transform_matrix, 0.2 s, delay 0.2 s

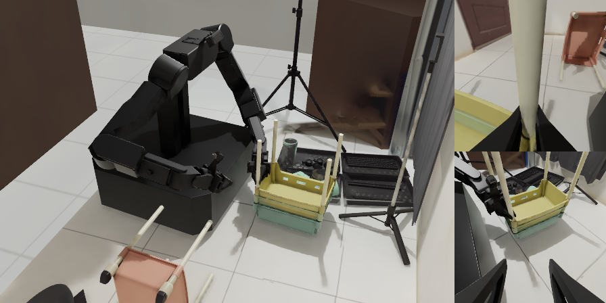R 395 -298 379, 41 77 -49, 88 -47 -1, 48. L 441 -71 223, 31 -94 -16, -95 -31 -1, 14. Base. Camera 946 -1484 1403, -34 75 -56, 91 42 0
right matrix: 0.238 0.881 0.409 0.395 0.433 -0.474 0.767 -0.298 0.869 -0.006 -0.494 0.379; gripper: 0.048
left matrix: 0.041 -0.950 0.310 0.441 -0.153 -0.312 -0.938 -0.071 0.987 -0.009 -0.158 0.223; gripper: 0.014
base: 0.000 0.000 0.000

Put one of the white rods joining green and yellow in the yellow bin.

right gripper: 0.049
left matrix: 0.059 -0.948 0.312 0.438 -0.163 -0.317 -0.934 -0.072 0.985 0.004 -0.173 0.258; gripper: 0.000
